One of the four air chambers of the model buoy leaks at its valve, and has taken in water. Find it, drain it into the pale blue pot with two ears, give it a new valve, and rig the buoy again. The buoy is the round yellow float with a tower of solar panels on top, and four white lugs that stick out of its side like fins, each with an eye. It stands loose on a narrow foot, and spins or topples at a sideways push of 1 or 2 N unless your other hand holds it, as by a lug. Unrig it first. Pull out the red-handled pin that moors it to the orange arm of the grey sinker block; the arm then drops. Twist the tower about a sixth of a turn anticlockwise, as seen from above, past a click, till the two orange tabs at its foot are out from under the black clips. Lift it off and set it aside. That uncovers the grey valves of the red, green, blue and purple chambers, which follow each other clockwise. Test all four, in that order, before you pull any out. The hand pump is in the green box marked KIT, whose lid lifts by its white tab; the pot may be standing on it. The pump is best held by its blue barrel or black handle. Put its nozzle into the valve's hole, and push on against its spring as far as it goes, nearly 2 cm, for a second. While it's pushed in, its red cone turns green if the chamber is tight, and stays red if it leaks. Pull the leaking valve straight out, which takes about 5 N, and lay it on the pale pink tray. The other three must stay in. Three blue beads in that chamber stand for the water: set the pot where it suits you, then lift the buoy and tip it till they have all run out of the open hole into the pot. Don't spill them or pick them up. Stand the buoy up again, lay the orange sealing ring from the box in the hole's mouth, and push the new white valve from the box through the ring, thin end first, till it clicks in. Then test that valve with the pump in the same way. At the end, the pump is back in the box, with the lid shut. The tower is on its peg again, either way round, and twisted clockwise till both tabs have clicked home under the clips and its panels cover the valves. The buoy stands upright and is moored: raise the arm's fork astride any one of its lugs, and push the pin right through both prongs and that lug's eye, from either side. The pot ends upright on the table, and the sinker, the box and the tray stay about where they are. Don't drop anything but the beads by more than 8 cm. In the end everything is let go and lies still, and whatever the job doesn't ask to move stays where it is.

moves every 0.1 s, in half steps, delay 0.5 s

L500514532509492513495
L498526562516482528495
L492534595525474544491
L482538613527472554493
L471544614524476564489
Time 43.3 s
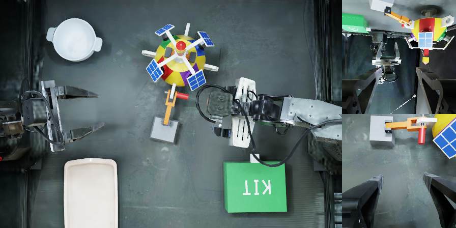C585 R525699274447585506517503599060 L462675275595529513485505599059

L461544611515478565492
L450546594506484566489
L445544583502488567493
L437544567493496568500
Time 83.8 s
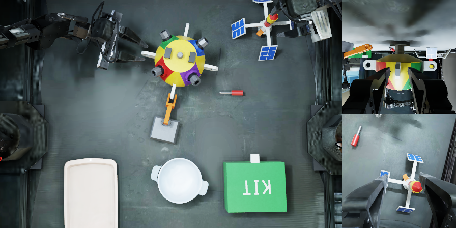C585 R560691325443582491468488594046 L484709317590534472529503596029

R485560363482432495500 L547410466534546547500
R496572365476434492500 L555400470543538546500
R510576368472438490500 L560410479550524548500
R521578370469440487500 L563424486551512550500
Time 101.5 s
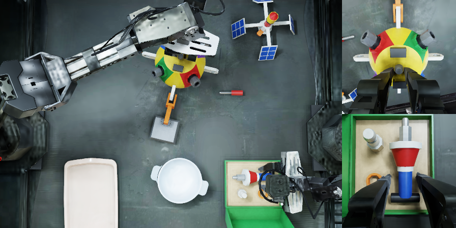C585 R560727231443582500500500600035 L505697312501600497403501525016

R499496503500502500469
R501496502500502500469
R500496500500500500482
R499496498498498501482
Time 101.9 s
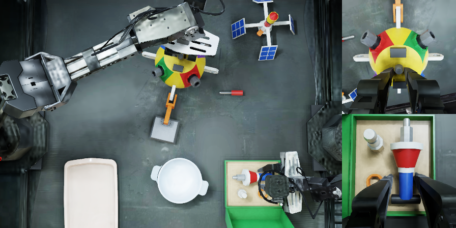C585 R560728231443582500499500600031 L505697312501600497403501525016

R499496498498498501482
hold
hold
hold
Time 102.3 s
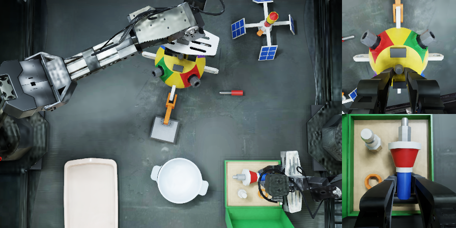C585 R560728232443582501501499600019 L505697312500600497403501525016

hold
R498486501501502502490
R497474502
R496450501
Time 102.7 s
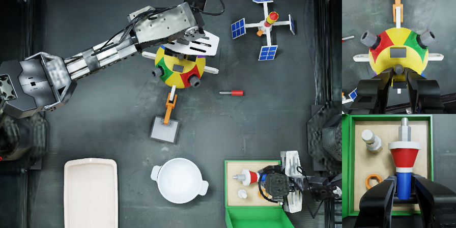C585 R560727232443582500500500600019 L505697312500600497403501525016

R493430493
R482424491481514503490
R470426491467526505490
R447446497452540508490
R432460500443548512490
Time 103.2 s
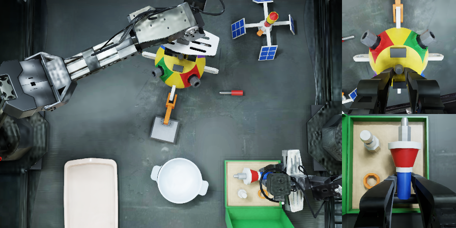C585 R560725233443582502500498600019 L505697312500600497403501525016

R426470509436550517490
R424472515436548517490
R428472522436544517490
R433472529438544515490
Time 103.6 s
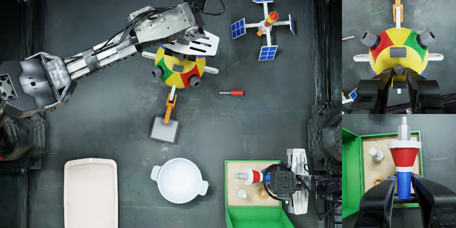C585 R557713233441581497512512599019 L505697312500600497403501525016

R438468537436544517490
R444466543435542518490
R453462551435540518490
R458460555437536518490
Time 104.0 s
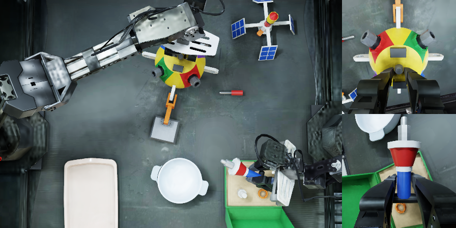C585 R547710235433574488535545582019 L505697312500600497403501525016

R467456561436534519490
R469450565435532522490
R481446571434530523490
R486442575433528526490
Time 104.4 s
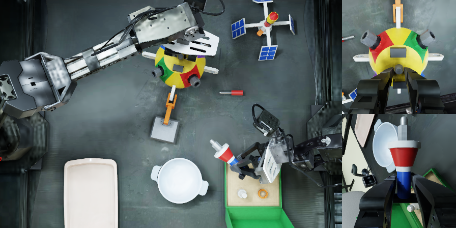C585 R537705242422560482548575545019 L505697312500600497403501525016

R492450580439524524490
R494458581445520525490
R487480562468512517490
R481500547485504510490
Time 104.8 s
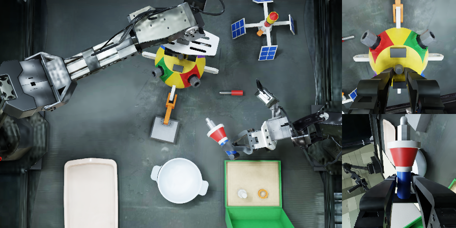C585 R530695254411540480542590494019 L505697312500600497403501525016

R479504526496500505490
R480500521
R486496512
R488492508
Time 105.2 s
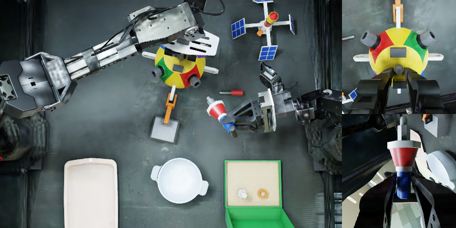C585 R529689267404523483528587459019 L505697312500600497403501525016

R490488507
R492490506
R492490506
R493490504
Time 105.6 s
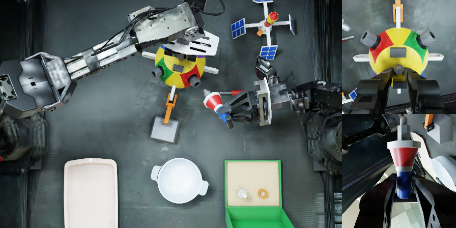C585 R527691269404523483528586457019 L505697312500600497403501525016

R495490503
R498494504
R499498503
hold
hold
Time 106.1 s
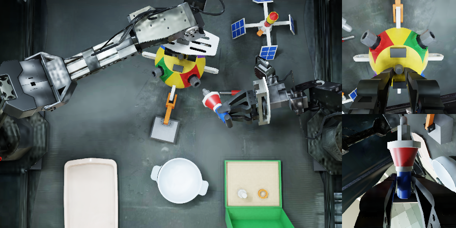C585 R526691269404522483527586457019 L505697312500600497403501525016

hold
R492502506500496500490
R484506508498494501490
R487506506
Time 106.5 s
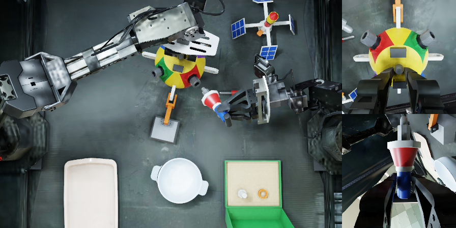C585 R526690270404521483526587457019 L505697312500600497403501525016

R494502502
hold
hold
hold
hold
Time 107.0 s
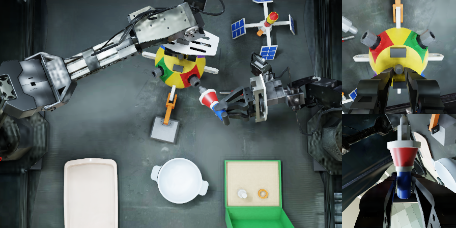C585 R524691271404520481527587458019 L505697312500600497403501525016

hold
R498504504
R494506506
R494506509
R495506511
R493506514
R493508514
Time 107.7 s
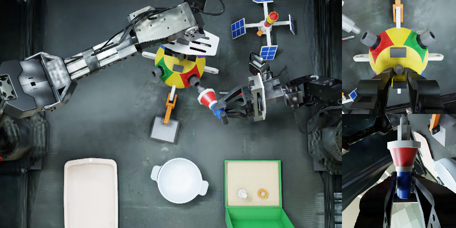C585 R523691271404520480527587458019 L505697312500600497403501525016

R491508516
R492512520
R489514522
R485514525
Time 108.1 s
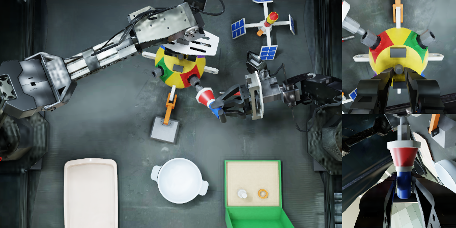C585 R522692272404520480527586457019 L505697312500600497403501525016

R487516523
R489516522
R492512520
R496510515
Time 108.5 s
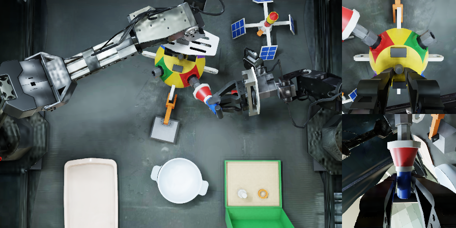C585 R520694275404520480527586457019 L505697312500600497403501525016

R499506513
R502506513
R503506512
R503506512
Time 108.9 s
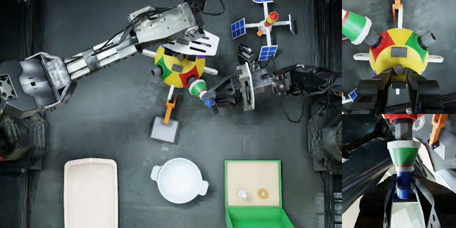C585 R518696278404519478527586457019 L505697312500600498403501525016

R503508512 L502498496
R503506512
R503506512
R503506512
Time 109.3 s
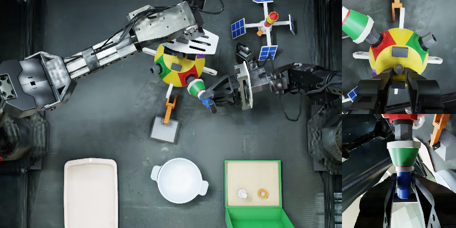C585 R517696278404519478527587458019 L505697313500600498403501525016

R503506512 L502500496
R503506512
R503506512
R504506509
R503506512
R503506512
R502504511 L501502497
R503502508 L501504497
R503502508 L501502497
R503502508 L503502498
R503502508
R515490490
R524476472 L501502497
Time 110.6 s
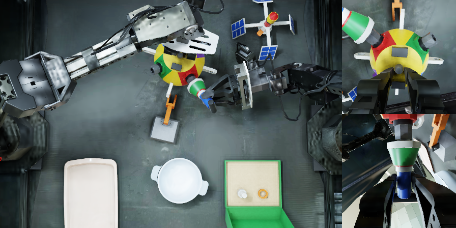C585 R517696279404520478527587458019 L505697313500600498403501525016

R533466456
R533462442
R529468447
R522474454 L498504501
R513486465499494503490 L496492505
R506492474499494503490 L495478513
R503496476498494501490 L495474513
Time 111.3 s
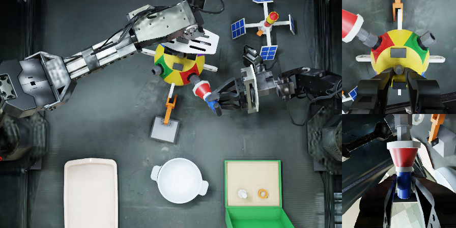C585 R522693275404521482527586457019 L505697312501600497403501525016

R502494477499494503490 L495480513
R503496476498494501490 L495488513
R504496478498494501490 L495498513
R502496482 L496504512500472500500
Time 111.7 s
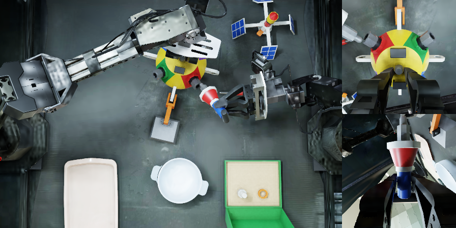C585 R524690272404521483526586457019 L506696310501600497404502526016

R500496490 L496508515500444500500
R499500496 L493506512500418500500
L492504513498404501500
L488496515500396500500
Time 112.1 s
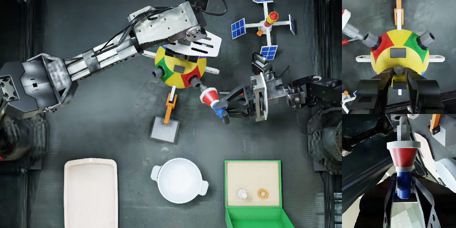C585 R525690271404520481526586457019 L506693310500600497404501526016

L490488517502394499500
L491482516502394499500
L488480515502396499500
L487480516502406499500
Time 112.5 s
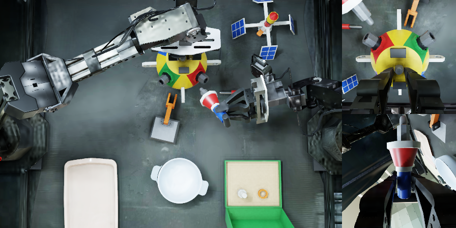C585 R525689270404520480527586457019 L506695309501600497400501490016

L488480515502418499500
L488486515503440498500
L487492513503456498500
L489500512502476499500
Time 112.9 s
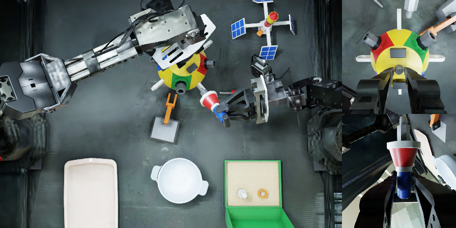C585 R525689269404520480527586457019 L505697307501600499427500431016

L489508512502488499500
L489504512
L488504515
L489504512
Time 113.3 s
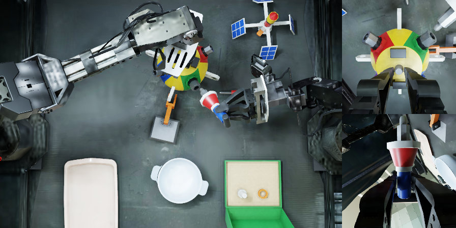C585 R525689269404520480527586457019 L505697305501600500468501405016

L489504512
L487504513
L488504515
L489504512
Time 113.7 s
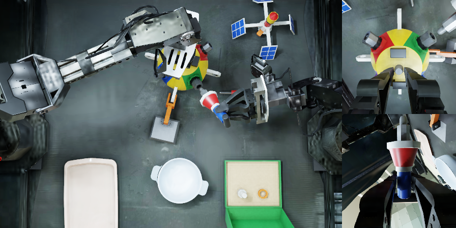C585 R525689269404519480527586457019 L505697305502600501472502404016

L490502514
L491502511
L493502512
L494504509
L497504507
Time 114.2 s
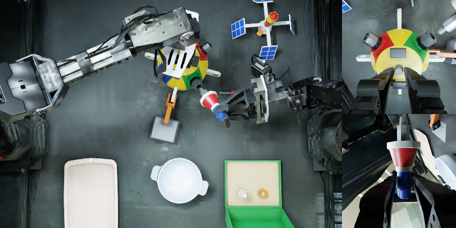C585 R525689269404519480527586457019 L505697305503600501472502404016

L499502503
L499504503
hold
L499502503
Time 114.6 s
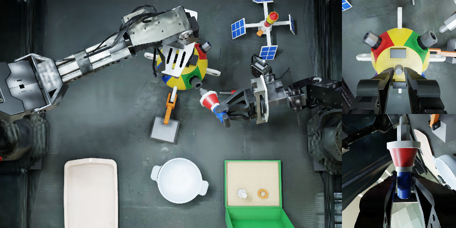C585 R525689269404519480527586457019 L504697306502600501473502404016

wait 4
R498498508496498498490
R498498518489496495490
R498496518493498497490
R497494514
R497494507
R494494506
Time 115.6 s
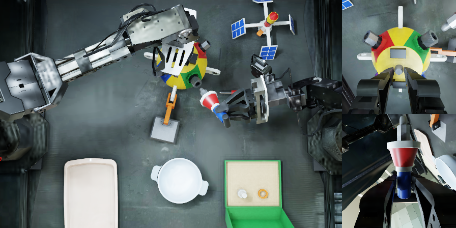C585 R525690269404520479527586457019 L504697307502600502473502404016

R496494508
R497494507
R497494507
R498498504
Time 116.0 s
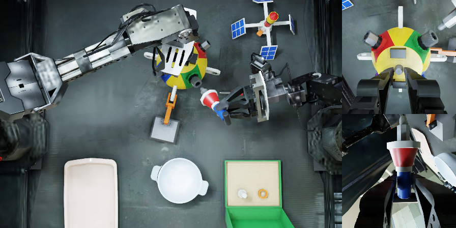C585 R525690270405521477530583453019 L504697307502600502473502404016

L500504500
hold
hold
R498496501
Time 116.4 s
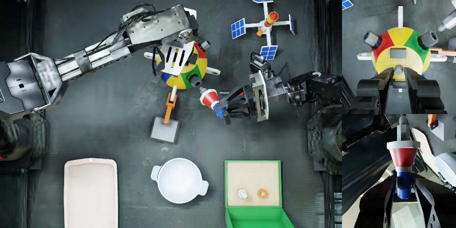C585 R525689271405521477529584454019 L504697307502600502473502404016

R497494502497500499490
R494498506
R494502509
R493508512
R493508512
R495510511
R493508512
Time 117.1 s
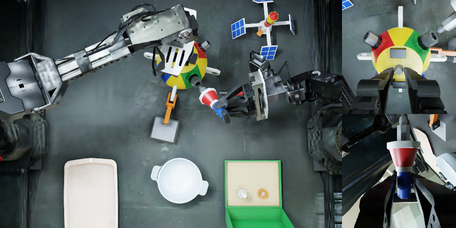C585 R524689271405520477529583453019 L504697307502600502473502404016

R491514516
R490514517
R488516518
R489520522
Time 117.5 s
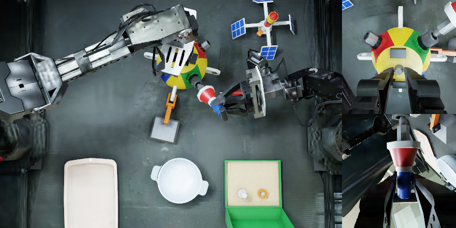C585 R523690273405520477529583452019 L504697307502600502473502404016

R489520522
R490520521
R493514519
R496510515 L506500494
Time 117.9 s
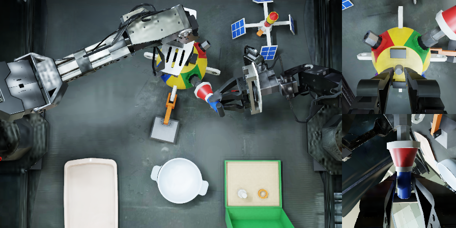C585 R521691276405520477529583452019 L504697307502600502473502404016

R500508510 L508500490
R499506506 L508500487
R502504503 L508500490
R503504505 L508500490
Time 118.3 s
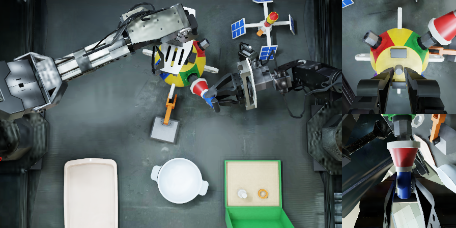C585 R519694279405520476529583452019 L503697308501600502474502403016

R502504503 L506500491
R502504503 L506498491
R502504503 L506500494
R502504503 L504500492
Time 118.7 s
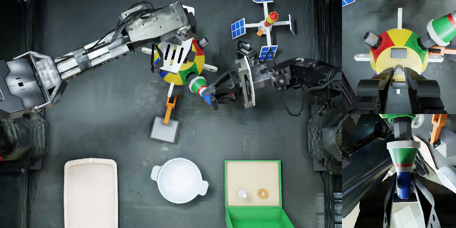C585 R518695280405520476529583453019 L503697308501600502474502403016

R502502503 L506500494
L506500494
L503500493
L503500493
L501502494
L503502493
L503500493
L501498494
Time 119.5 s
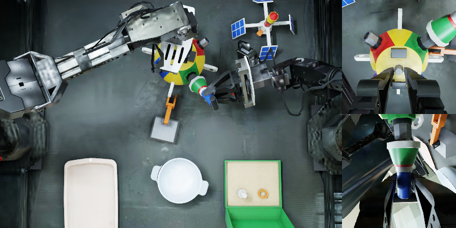C585 R519695280405521477530583453019 L504697308502600502474502403016

L501500494
L502502496
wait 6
R510486483
R521472467
R527462450
R527458440
R522464447 L497502502
R515472454 L496500505
R506484462501494502490 L496484505
R500490471501492502490 L496470508
R499496477500492500490 L497464509
